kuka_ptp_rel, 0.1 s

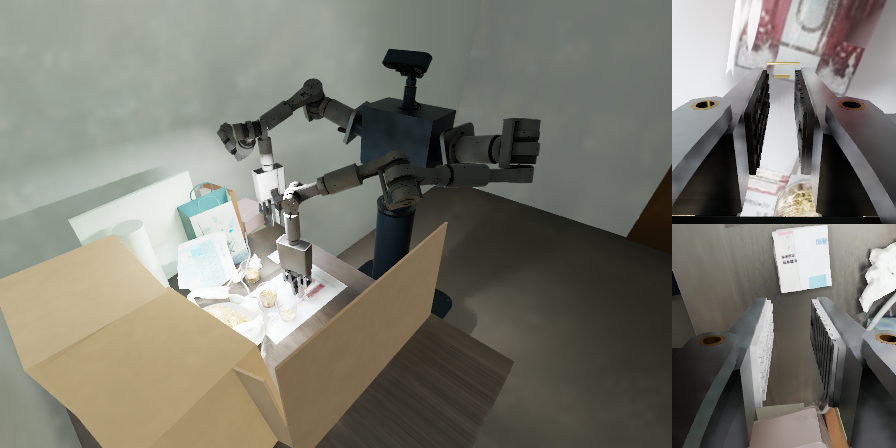R joints -32 70 66 -101 66 124 -15, 410 -210 147, 0 0 -100, 99 -15 0, 20. L joints -17 103 34 -38 -141 66 110, 505 2 18, 0 0 -100, -27 96 0, 13. Camera 969 581 779, -61 -55 -56, -67 74 0

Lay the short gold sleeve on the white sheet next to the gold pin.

R: GRIP(20.0)
L: GRIP(16.0)
